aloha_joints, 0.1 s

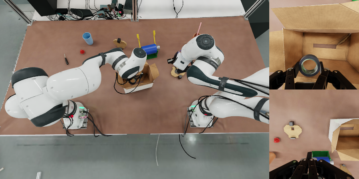R joints 39 -41 10 -157 -4 130 -143, 279 -249 299, 28 7 -96, -23 97 0, 1. L joints 50 -23 -116 -119 -22 119 -69, 200 33 169, -3 13 -99, 27 -95 -14, 57. Camera -151 9 1051, 30 1 -95, -1 -100 -1
[0.872, -0.406, -2.017, -2.078, -0.390, 2.073, -1.198, 0.64, 0.685, -0.718, 0.167, -2.736, -0.069, 2.274, -2.495, 0.01]

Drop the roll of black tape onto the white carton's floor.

[0.971, -0.521, -2.133, -2.087, -0.502, 2.151, -1.112, 0.20, 0.685, -0.718, 0.167, -2.736, -0.069, 2.274, -2.495, 0.01]
